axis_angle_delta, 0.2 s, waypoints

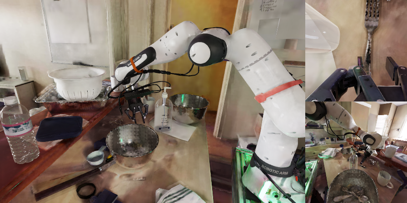R 600 -118 50, -35 17 -92, 73 66 -15, 43. Camera 211 644 528, 35 -86 -38, -92 -39 3

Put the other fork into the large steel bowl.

position: -0.4 -0.1 0.1; rotation: -0.67 0.30 -0.67 1.5; gripper: 4.2
